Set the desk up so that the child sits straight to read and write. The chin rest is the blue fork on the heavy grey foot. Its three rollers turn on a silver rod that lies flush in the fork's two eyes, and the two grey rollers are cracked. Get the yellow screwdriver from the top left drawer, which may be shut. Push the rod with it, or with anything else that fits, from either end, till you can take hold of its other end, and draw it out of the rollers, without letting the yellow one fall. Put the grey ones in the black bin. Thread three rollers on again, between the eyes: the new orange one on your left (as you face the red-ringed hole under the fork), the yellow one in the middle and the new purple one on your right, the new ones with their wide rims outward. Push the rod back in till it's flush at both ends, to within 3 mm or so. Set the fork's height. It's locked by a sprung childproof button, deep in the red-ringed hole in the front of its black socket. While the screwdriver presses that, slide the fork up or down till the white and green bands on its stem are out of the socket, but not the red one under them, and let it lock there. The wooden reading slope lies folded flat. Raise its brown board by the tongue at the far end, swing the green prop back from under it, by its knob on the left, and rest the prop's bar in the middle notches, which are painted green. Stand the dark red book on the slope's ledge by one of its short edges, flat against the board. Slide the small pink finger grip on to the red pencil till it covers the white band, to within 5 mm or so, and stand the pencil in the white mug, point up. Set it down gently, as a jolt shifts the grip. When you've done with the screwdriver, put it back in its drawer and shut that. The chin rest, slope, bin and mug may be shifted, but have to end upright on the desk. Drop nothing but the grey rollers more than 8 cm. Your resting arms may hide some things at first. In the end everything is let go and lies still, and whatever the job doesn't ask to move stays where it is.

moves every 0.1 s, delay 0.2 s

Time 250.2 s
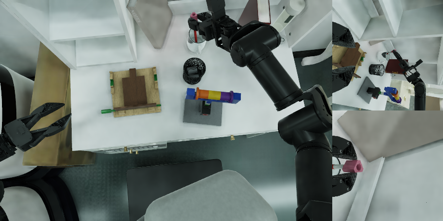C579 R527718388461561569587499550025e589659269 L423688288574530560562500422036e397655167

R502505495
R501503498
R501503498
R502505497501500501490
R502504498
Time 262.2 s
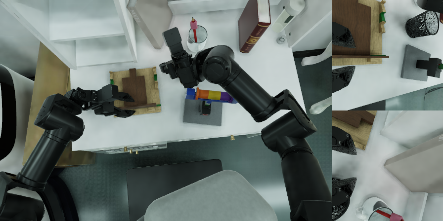C579 R505725343482585549592496540047e580666266 L469739301564576508512500401036e406671214

L503503501
L503503500
L503503500
L503503500
L503503500
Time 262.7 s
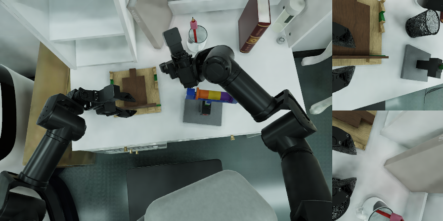C579 R505725343482585549592496540047e580666266 L471740301564576508512500401036e407671215

L502501500
hold
hold
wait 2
L500500500500501500464
L500500500500501500464
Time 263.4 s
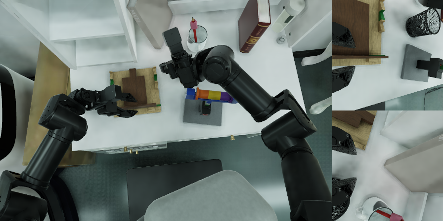C579 R505725343482585549592496540047e580666266 L471741301564576508512500401036e407672215

L500500500500500500475
L500500499500500500493
L500500500500500500495
L500500500500500500495
L500500500500500500495
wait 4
L504500497500497500495
L508500494500495500495
L511501491500495500495
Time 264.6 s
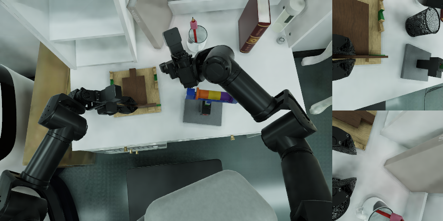C579 R505725343482585549592496540047e580666266 L472741302564577509513501401006e407672215

L511501489499496500495
L512500488499496499495
L513500487499495499495
L513500486498495499495
L514500486498496499495
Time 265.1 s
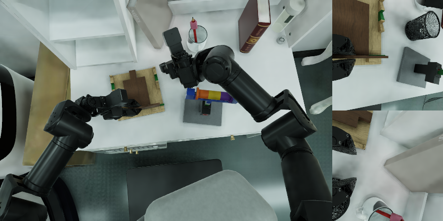C579 R505725343482585549592496540047e580666266 L476741299562577516524502403006e407673210

L514500487499496499495
L515500487499496499495
L512501489
L511501490499499498495
L512501489499498498495
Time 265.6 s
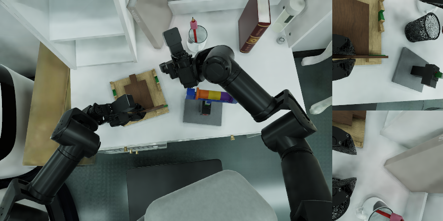C579 R505725343482585549592496540047e580666266 L480740296560577521531502405006e407675207

L512500488498498498495
L512501488498498498495
L511501489498498499495
L511501490498498499495
L510501490
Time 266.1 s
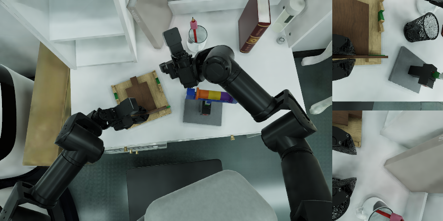C579 R505725343482585549592496540048e580666266 L483740294559577525536502407006e408677204

L510501490499499498495
L510501490499499498495e505506493
L509501490498499499495
L509501491498499499495
L508501492
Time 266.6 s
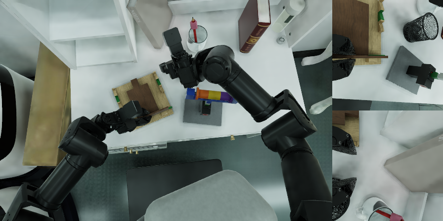C579 R505725343482585549592496540048e580666266 L486740292558577527540502409006e410679202

L508501492499499499495
L507501492
L507501492
L507501492498500498495
L508501492498499498495
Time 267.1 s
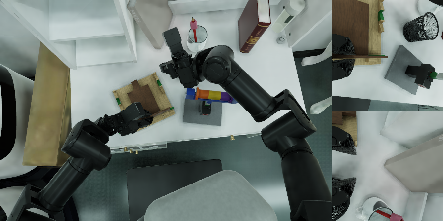C579 R505725343482585549592496540048e580666266 L487740291557577529542502410006e411680201

L508501491
L508501491499499499495
L508501491
L508501492
L507501493
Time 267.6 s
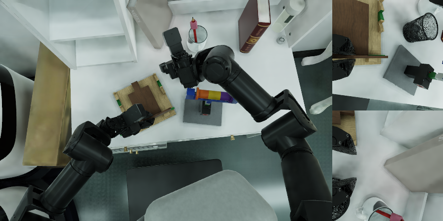C579 R505725343482585549592496540048e580666266 L488740290556577530545502411006e412681200

L506501493
L506501493
L506501494
L506501494
L506501494
L506501494
L505501494
R500500500500500500505 L502500497498500499525
R500500500500500500505 L499500500498500499525
R496501496 L499500500499501499520
R492502492500500501500 L498500501500500500508
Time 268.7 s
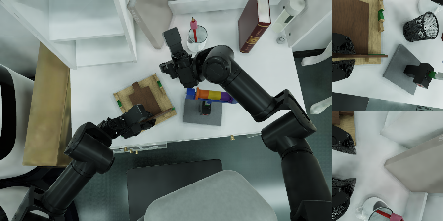C579 R505725343482585549592496540050e580666266 L489741289557577530545501411016e413681200

R492503491 L495496498
R496503494e504500500 L491491497
R496502496500500501500e505498501 L490489496
R498502497 L490489495
R498503496 L490489494
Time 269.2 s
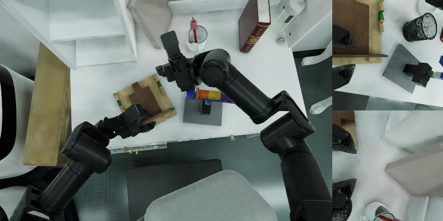C579 R502726340481585550592498540052e580667265 L487738289557577529545501411030e411680199

R498503496 L491492496
R495504493501499501500 L490494495
R492504490 L489495493
R492506488 L487496493499500501500
R491505489501500501500 L486498493499500502500
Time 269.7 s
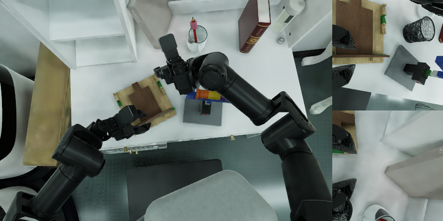C579 R500726339480584551592498540052e581668264 L483734287557577529545501411030e408677197

R489505488e503503497 L486499494499500502500
R491506488500500501500e503502498 L486500493498500502500
R493505490501499501500 L486500493
R492505490 L486500493499500502500
R492507488501499501500 L486500493
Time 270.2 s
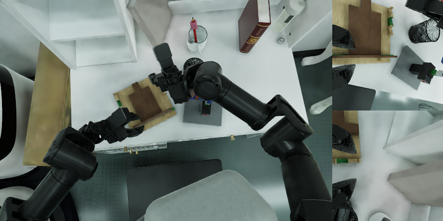C579 R495727333478583552592500540052e581670262 L477733284555579528545500411030e404674194

R490505488502499501500 L486499493499500502500
R491505488502499502500 L486499492
R491505488 L486499492499501502500
R492506489502499501500 L486499493498501502500
R490505489503499502500e504503496 L486499494499500502500
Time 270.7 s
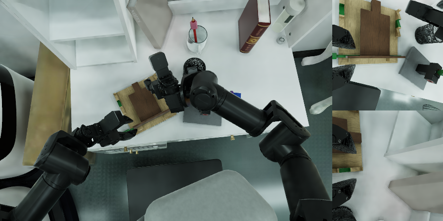C579 R490729328475580554591501541052e581674259 L470733280552581527545501411030e401670190

R490506487502499502500e504503497 L486499494499500502500e496495492
R492506488501498501500 L487499493
R491505489502498502500 L487499494499500502500
R491505489502499502500 L486500493
R492506488501499502500 L487499492499500502500
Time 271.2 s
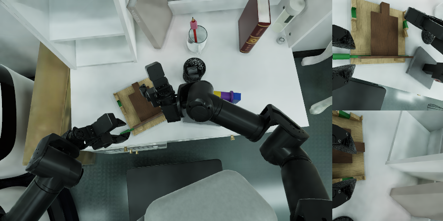C579 R485730323471577557590503543052e582676257 L463732278550583525545500411030e399666187

R491505489502499502500 L486499492
R490505488502499502500 L487499493499500502500
R490506487501499502500 L486500493
R494504491 L492499495
R495504493501499501500 L492500496499500501500
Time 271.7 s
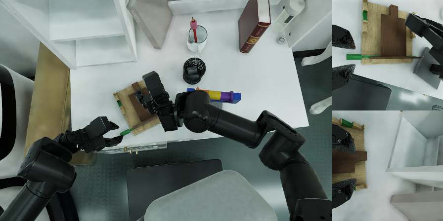C579 R480732319467573559590505544052e582679254 L457732274547585525545501411030e396662184

R493504494 L491499495499500502500
R493505492501499501500 L491499495
R494506496e500499501 L494502496
R496508499e500498503 L496504497499501501500
R497508501501499500500 L495505497
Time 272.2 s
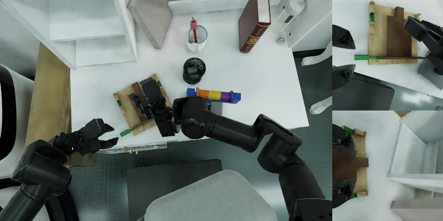C579 R476733315464571560589507545052e581680252 L453732272546586524545501411030e395660182

R497505501 L497504498
R498506501 L499505498
R498506502 L500506499
R499505502 L501506500
R499504502 L502504501
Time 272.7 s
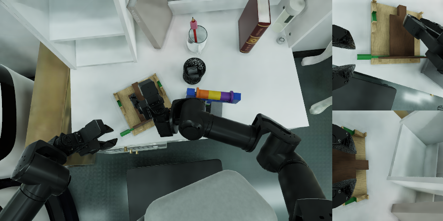C579 R475736316463570561589507546052e580680253 L452734272545586523545501411030e395659182

R499504503 L502504501
R499504503 L501504501
R499503502 L501503500
R499502502e500495506 L501502500
R499503502e500495506 L502503501
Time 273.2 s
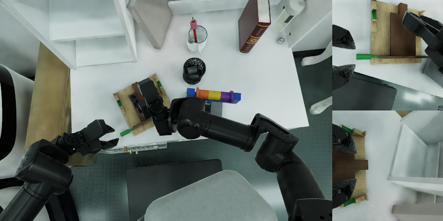C579 R474737317463571561589507546052e579680253 L452736272545586523545501411030e395660182

R501504503 L502504501
R501505502 L502504501
R499504502 L501504501
R499504502 L501504501
R499504503 L502504500
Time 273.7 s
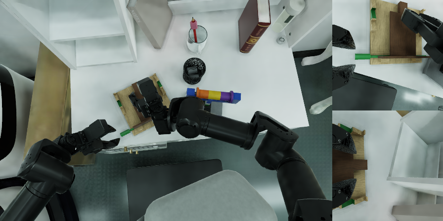C579 R473738318463571561589507546052e578679254 L453738273545586523545501411030e396661183

R500503502 L502503500
hold
hold
hold
hold
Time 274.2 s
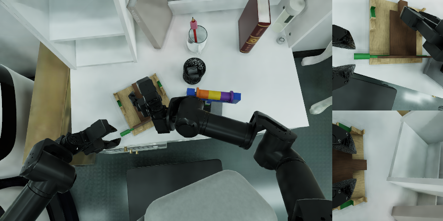C579 R473739319463570561589507546052e576679255 L454739273545586523545501411030e396662183

R495508506
R492513510
R492514509
R496508505
R497506504
R497506506
R497507506
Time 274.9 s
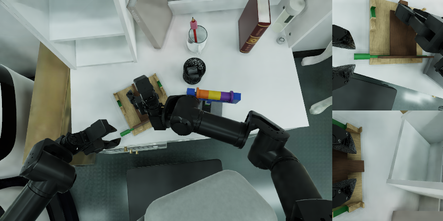C579 R470744323463570561589507546052e572678255 L454739273545586523545501411030e396662183

R498506505
R500505506
R501505505e498495505
R500504505e498495506
R500504505
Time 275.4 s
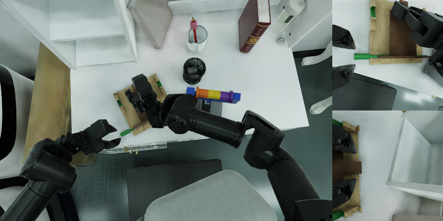C579 R468747324463570561589507546052e569678255 L454739273545586523545501411030e396662183

R500504504
R501502503
R502500502
R502500502
R501500502
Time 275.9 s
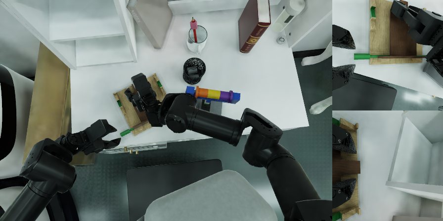C579 R467748325463570561589507546052e568677256 L454739273545586523545501411030e396662183

R501500502
R502500502
R502499501
R501499501
R501500502
R501500501
R502500501
R501500501
R501500501
R501500501
R502500501
R502500501
R501500501
hold
hold
R501500501
R501500501
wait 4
R501500501500500500494
R501500501500500500494
R501500501500500500489
R501500501500500500489
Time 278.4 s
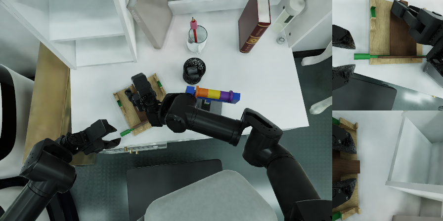C579 R467748326463570561589507546048e568677257 L454739273545586523545501411030e396662183

R501500501500500500489
R501500500500500500489
R501500500500500500489
R500500500500500500489
R500500500500500500489
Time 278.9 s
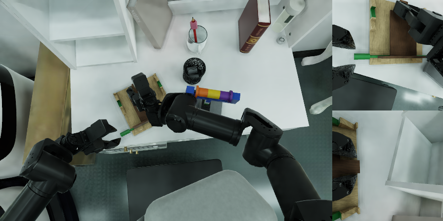C579 R467748326463570561589507546033e568677257 L454739273545586523545501411030e396662183

R499500500500500501489
R499500500500500501494
R499500499500500500494
R500500499500500500494
R500500499500500501504
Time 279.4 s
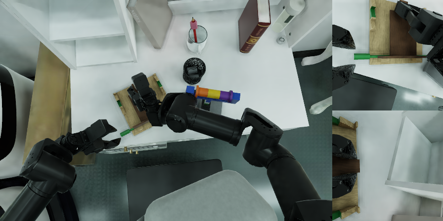C579 R468748326463570561589506546029e568677257 L454739273545586523545501411030e396662183

hold
hold
hold
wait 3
R501477497504499502500
R503454494508499504500
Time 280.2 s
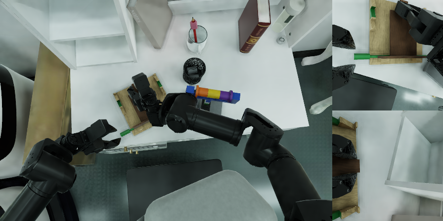C579 R468748326463570561589507546029e571677256 L454739273545586523545501411030e396662183

R505446487510498504500
R507446481511498504500
R509453475511498504500e530507487
R511459471510498504500e528508484
R511468471508499504500
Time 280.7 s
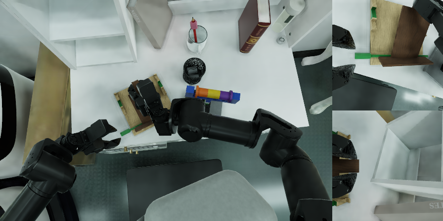C579 R471726321457557570587505549029e582677256 L454739273545586523545501411030e396662183

R510476473507499503500
R509483474506499502500
R508487477505499502500
R506491480504499501500
R503496487
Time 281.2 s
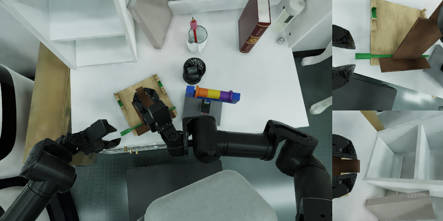C579 R478711307453543577586503551029e594679249 L454739273545586523545501411030e396662183

R502498489501499500500
R503498488502499501500
R503499488e505505490
R502500489e503505491
R501500490501500500500
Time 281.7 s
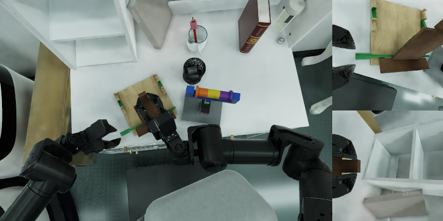C579 R480709303452539579586502551029e598680247 L454739273545586523545501411030e396662183

R501501491
R501501491
R501501491500499500500
R501501491
R500502493
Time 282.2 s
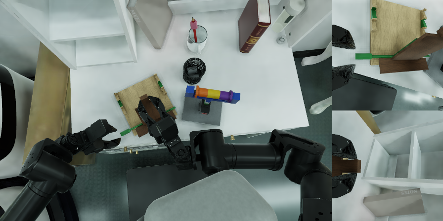C579 R482707300452537579586502551029e599681244 L454739273545586523545501411030e396662183

R499502495
R499503496
R499503496
R498503496
R498503496
R498503496
R499503496
R499503496
R498502497
R498503497
R499503496
R499502496 L502503502
R498503497 L504507504
R498503497 L506510504
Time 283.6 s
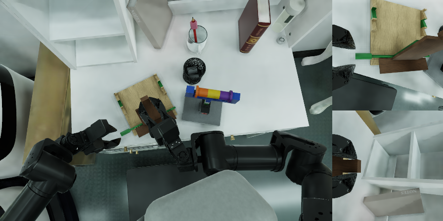C579 R482707299452537579586502551029e600681244 L454739273545586523545501411030e396663184

R499503497 L506510504
R499503497 L506510503
R498502496 L506510503
R498502496 L506511502
R499503497 L506511502
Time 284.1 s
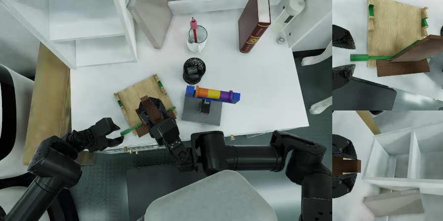C579 R482707299452537580586502551029e600681244 L457744275545586523545501411030e398666186

R499503497 L506511502
R498502497 L506510503
R498502497 L501506506500500501500
R499503497 L497503510501499501500
R499503497 L495502511502499501500
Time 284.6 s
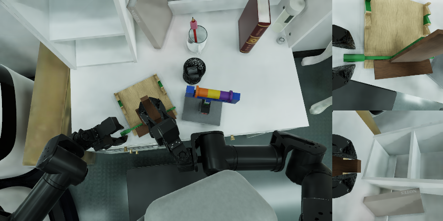C579 R482707299452537580586502551029e600681244 L459749277545586523545501411030e400669188

R498502497 L494502512503500501500
R498502497 L494501512503500502500
R499503497 L493500512503500502500
R499503497 L494500512
R498502497 L493500513503500501500
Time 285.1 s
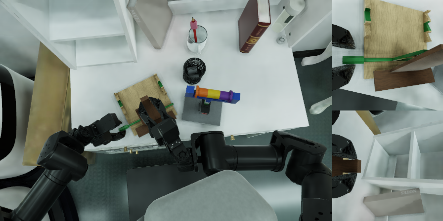C579 R482707299452537580586502551029e600681244 L456749283542586527545506411030e401670190

R498502497 L494499513503500502500
R499503497 L494498511503500502500
R499503497 L494497511503500501500
R498503497 L493497512503500501500
R498502497 L492496513503499502500
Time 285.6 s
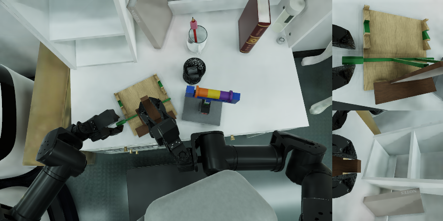C579 R482707299452537580586502551029e600681244 L454749288541586531544511411030e401670192

R499502497 L493495513503499502500
R499503497 L494495512503500502500
R498503497 L494495512503500502500
R498503498 L494495512504500502500
R497503499 L493494513504500502500
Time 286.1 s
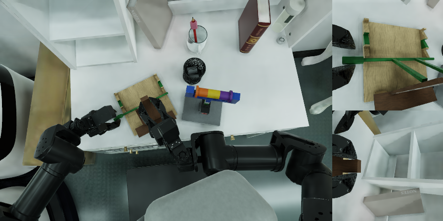C579 R482707299452537580586502551029e600681244 L450747294538585535544517412030e401670194

R497504500 L493494513504500502500
R497504500 L493494510504500502500e502502499
R495505504498499499500 L494497509504500502500e503503498
R493507508496499498500 L494500510504499502500
R492507510496500498500 L494501512504499502500
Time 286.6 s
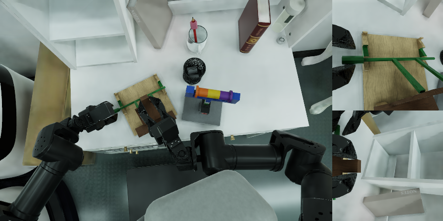C579 R482708301452537579586502551029e599681244 L448744299535584541543524413030e401670194

R494505507 L495500509503500501500
R494505506498499499500 L495499509504500502500
R493506508497499499500 L493499511506500503500
R495504505 L494495504504500502500
R497501501 L496492496
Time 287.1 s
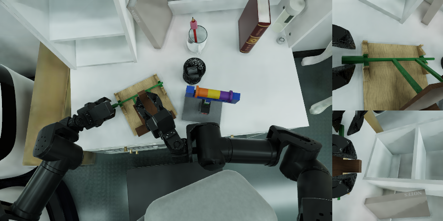C579 R479710305453542577586503551029e596681247 L445744305532582547543532415030e402671194

R498500499 L496488495
R498500499 L496489495
R498500498 L496490496
R498500498 L497491496
R498500499 L497493496
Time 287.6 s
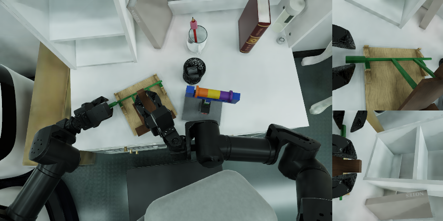C579 R479711306453543577586503551029e595680247 L444739304532581549542534416030e400669192

R498500499 L498494496
R498500498 L497494497
R498500498 L498494497
R498500498 L497494497
R498500498 L498495496
